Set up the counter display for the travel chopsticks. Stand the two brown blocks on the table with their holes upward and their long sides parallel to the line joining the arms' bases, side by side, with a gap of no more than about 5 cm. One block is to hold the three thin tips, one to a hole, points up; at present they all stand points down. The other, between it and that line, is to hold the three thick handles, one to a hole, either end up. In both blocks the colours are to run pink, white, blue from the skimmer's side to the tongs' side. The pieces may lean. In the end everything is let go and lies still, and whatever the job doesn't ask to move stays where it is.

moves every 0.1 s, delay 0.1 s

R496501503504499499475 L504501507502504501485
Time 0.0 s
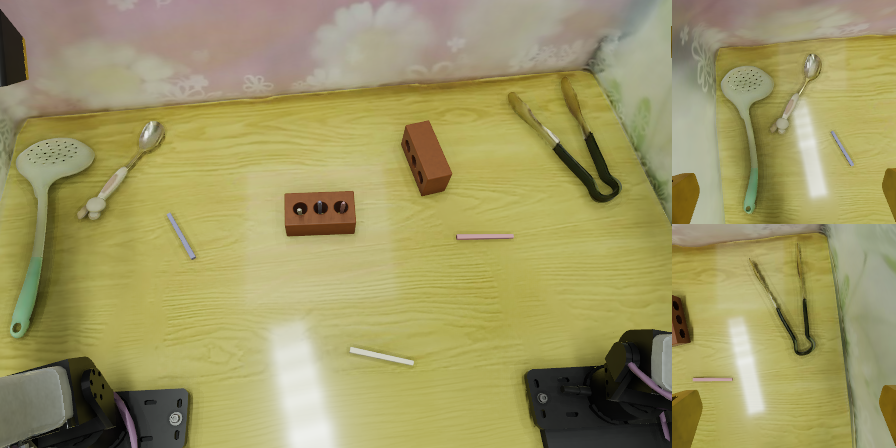C564 R596583340498587549600499505094 L417581325494587548600502509095

R491502507508499499475 L507503514503509501485
R478507513516497498487 L519507530507520503492
R468508518524497498500 L529510545511530504500
R457514523529496500500 L542515557515539505500
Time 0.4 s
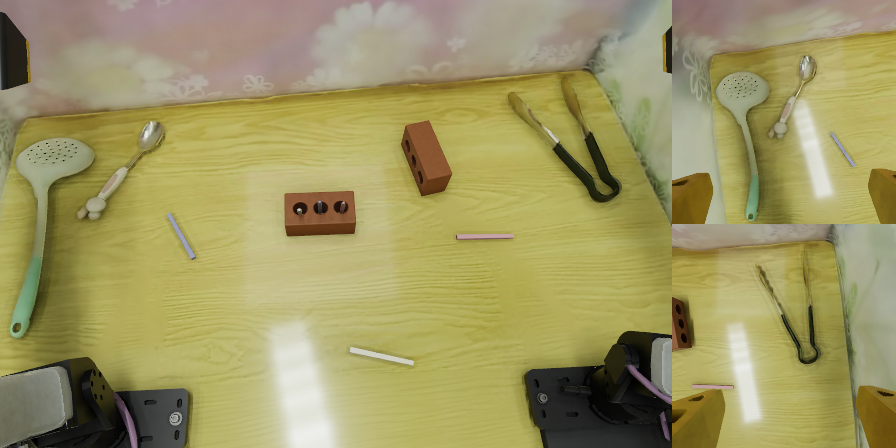C564 R587589341495582558599497512070 L422585332501586551599504491080

R453515529533497503500 L549517562518544506500
R451520532531498506500 L557518559520546506500
R449522533529499509500 L561516555522547506500
R449522531526499511500 L565515547523546505500
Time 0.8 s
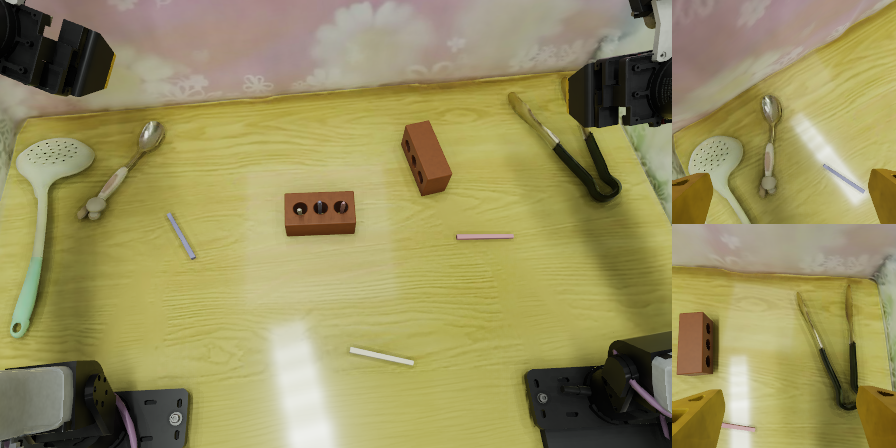C564 R572602344488570571598496521070 L436594345519582555588510454080

R448523528524500513500 L567515541524546505500
R449523523521500514500 L571516533525546504500
R449526520518501514500 L573517527526546503500
R451529514514501514500 L574517518527545502500
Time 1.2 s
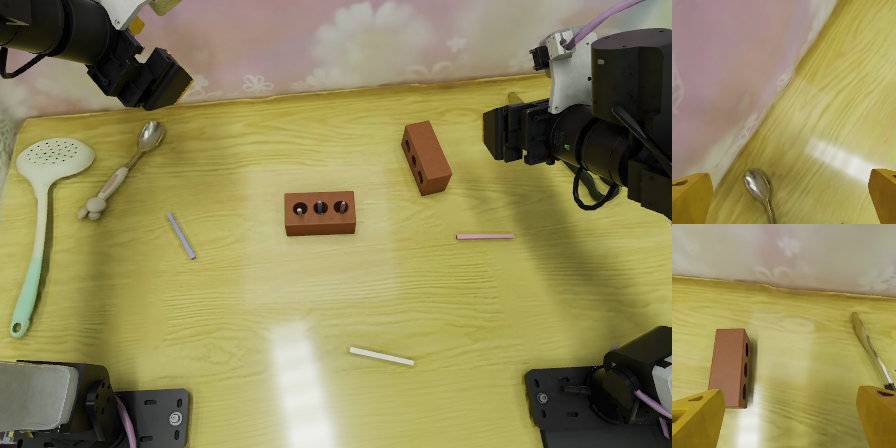C564 R554618346477559577596501527070 L457604354540574554559524423080

R454531510512502513500 L575516511528545501500
R463526506509502511500 L574515502529544499500
R471522504507502509500 L573514497530543498500
R484511504505502506500 L562512492526537497500
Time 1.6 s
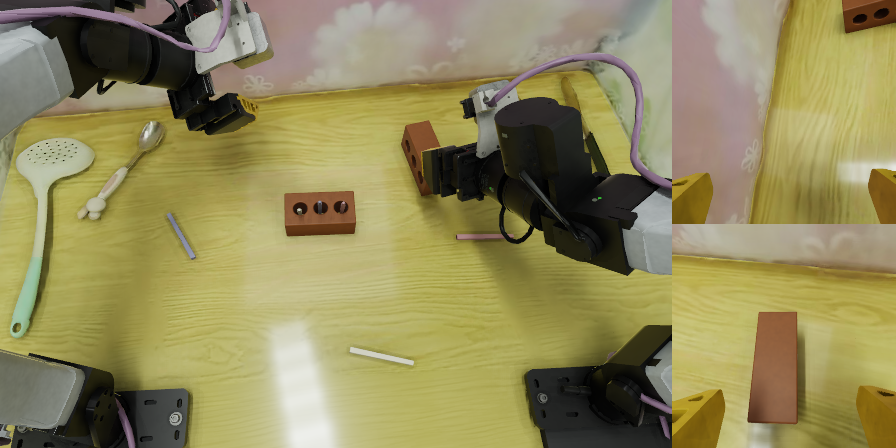C564 R540635345471557577595506531070 L481615354563564544517544412080

R492506502504502504500 L552510491522531497500
R498499503503502503500 L534505494514521497500
R499498502502502502500 L522502495508513497500
R500498502502502501500 L512500498504507497500
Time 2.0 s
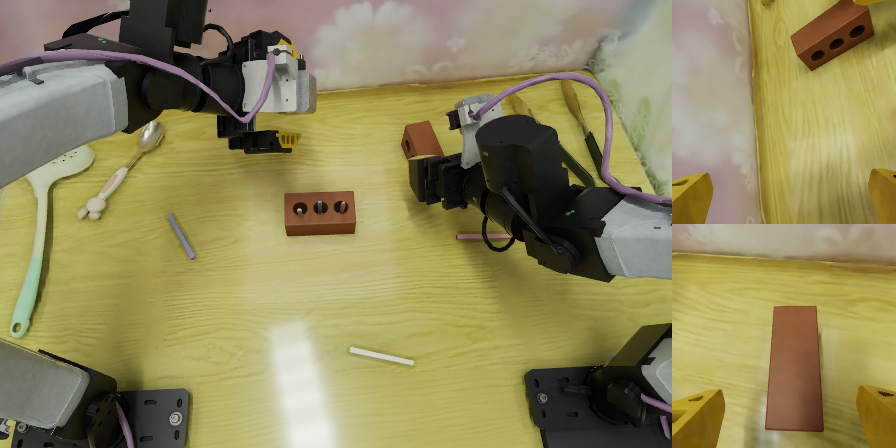C564 R539636345470555578595507531070 L490618352570560539501554416080

L508499498502505497500
L507499498501504497500
L507499498501504497500
L507500498501504497500
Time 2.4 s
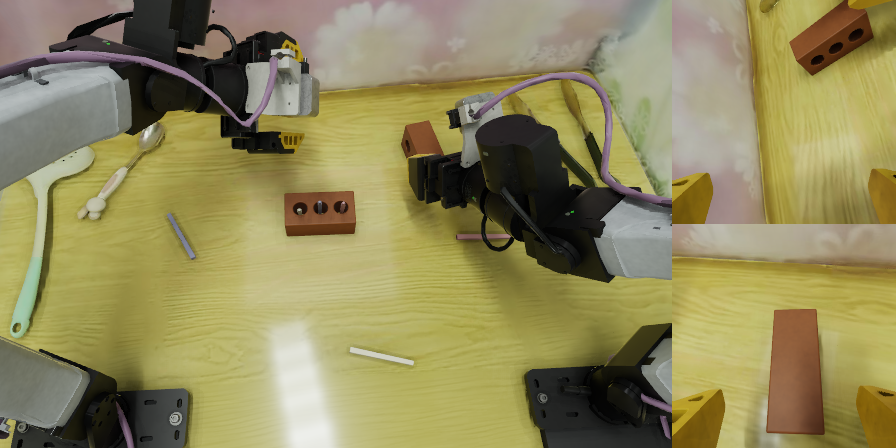C564 R539636345471554579595507530070 L491618352571559538500555416080

L507500498501503497500
L506500498501503498500
L504500499
L502499500
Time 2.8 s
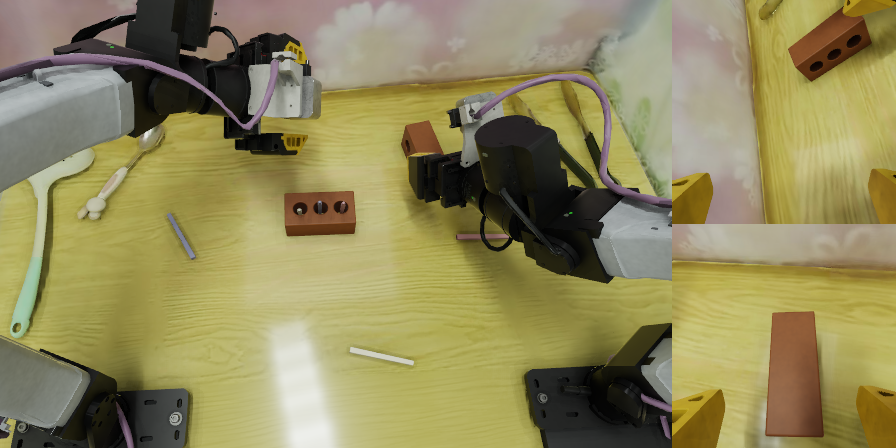C564 R539636346471553580595507529070 L493618351573557537499555417080

hold
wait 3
R500504500499500499500
R500507501498500498500
R499516504496501497500
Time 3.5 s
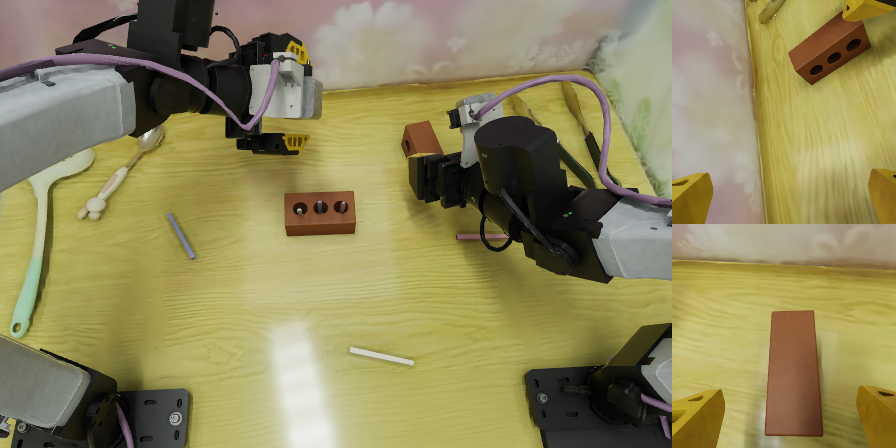C564 R539637345472554579595507529070 L493617352574557537499556417080

R498521506494501495500
R497524510493501495500
R495521514494502495500
R494515516496502497500
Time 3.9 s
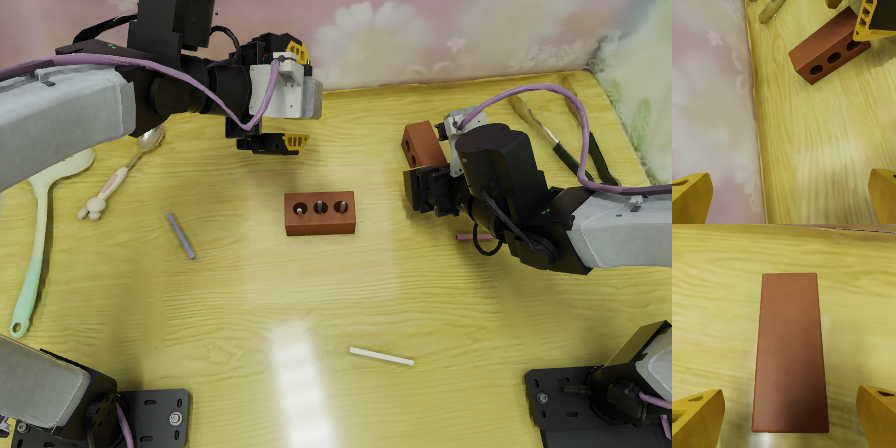C564 R539647346476563574596502529070 L493617352574557537499556417080

R495512516497502497500
R497505515
R498499514
R499496511
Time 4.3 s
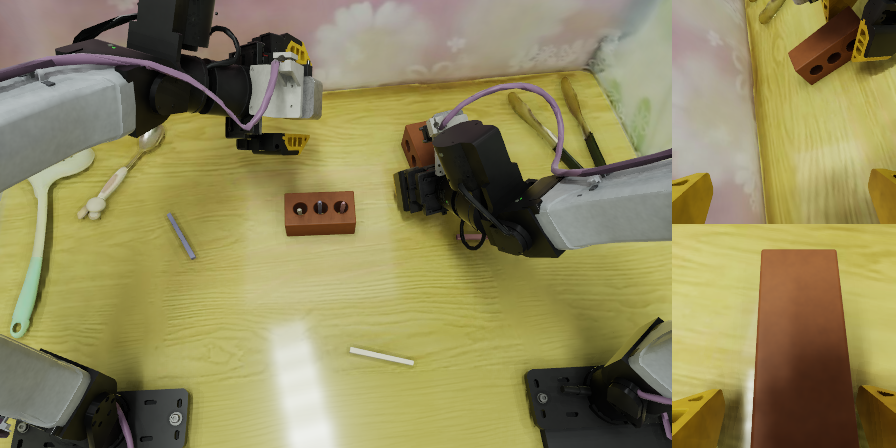C564 R538652348479567571596500528070 L493617352574557537499556417080

R500494509
R500494508
R500494508
R500494508501501501460
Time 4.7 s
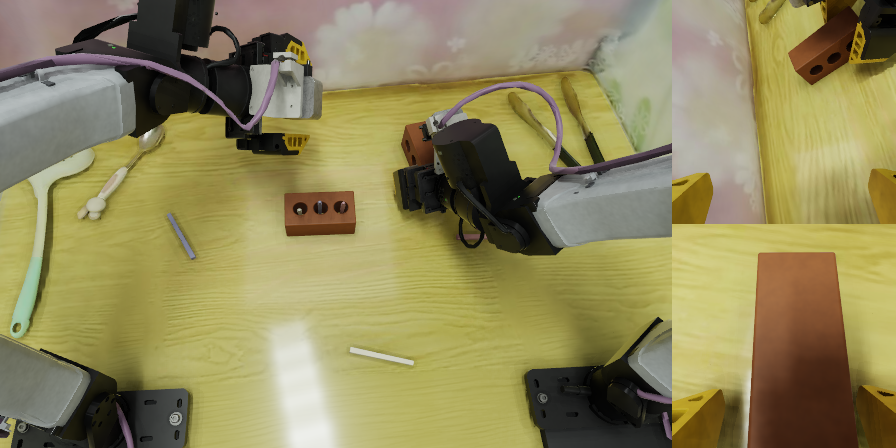C564 R538652350479566572596500527060 L493617352574557537499556417080

R499495506500501500460
R499498503500500500460
R500501500499500499462
R501502499499500499462
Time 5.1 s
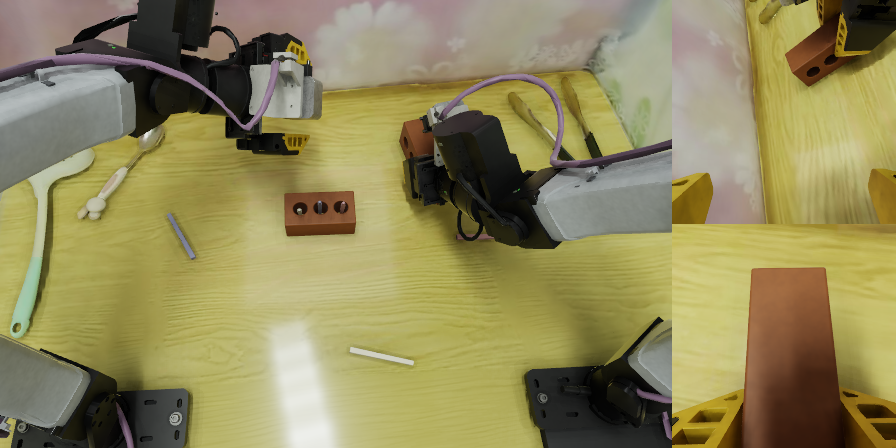C564 R537650351480566573596501526039 L493617352574557537498556417080

R501501499499500500462
R500495500501500501490
R499489500503500502490
R496478500503497504490
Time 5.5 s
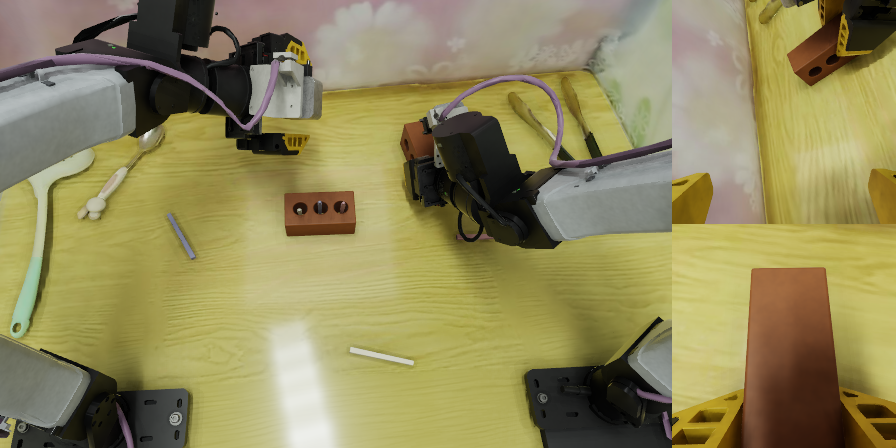C564 R538651351480566572596500526039 L493618351574557537498556417080

R493468500503495505490
R483467498495486505490
R473471496487478504490
R466480492476469503490
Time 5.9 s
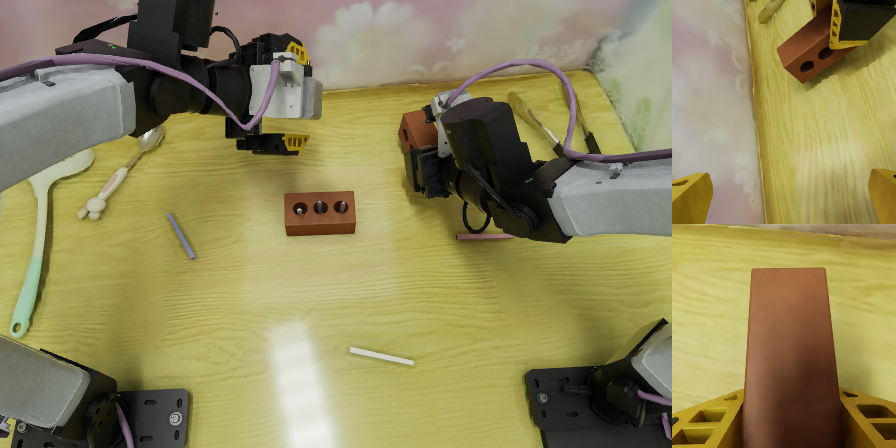C564 R534642353472566569594505533039 L493618351574557537498555417080

R463490482468464502490
R466496475462462504490
R470501467458463506490
R477498462456466511490
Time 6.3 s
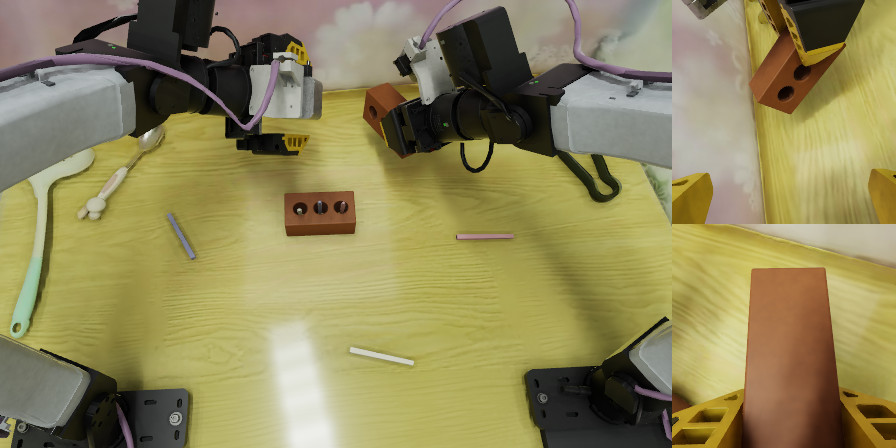C564 R523635356452579539580521556039 L493618351574557537498555417080

R480490460455469515490
R482482463455474521490
R483476465454478524490
R486475470456483526490
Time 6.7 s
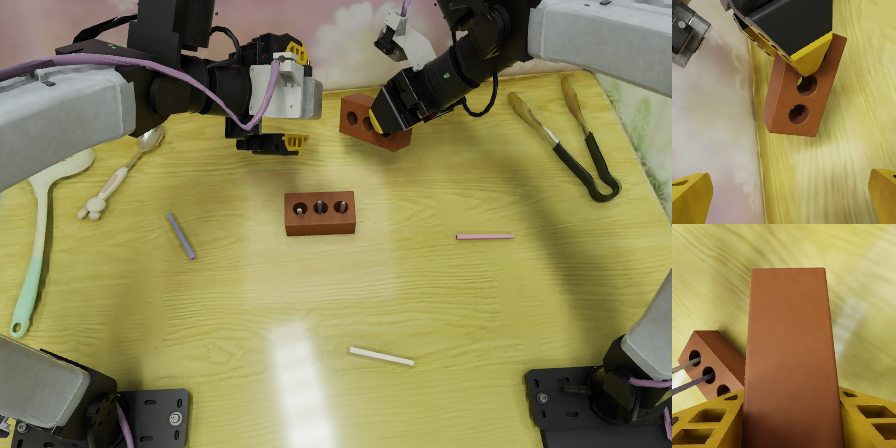C564 R517631354437577497561552559039 L493618351574557537498556417080

R488474475458488526490
R491480482468493521490
R493485489477496516490
R495487488484498511490
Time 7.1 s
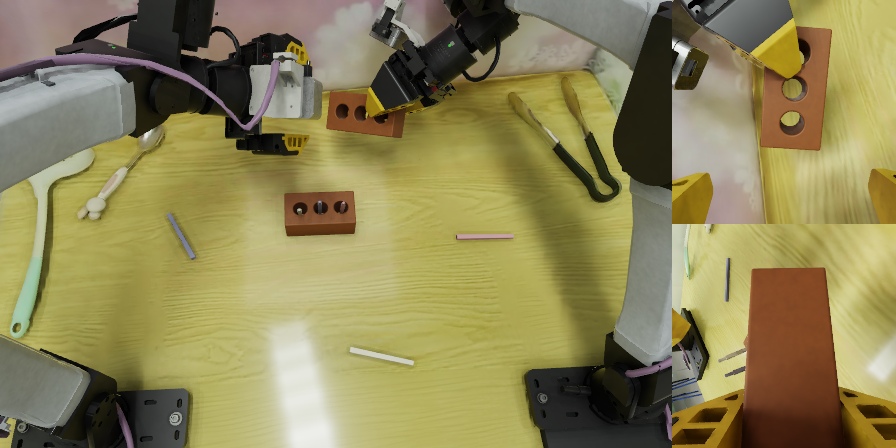C564 R515629355426562472546576546039 L493618351574557537498556417080

R495487489489498509490
R496489487491499507490
R497490489492499506490
R497492490492499505490
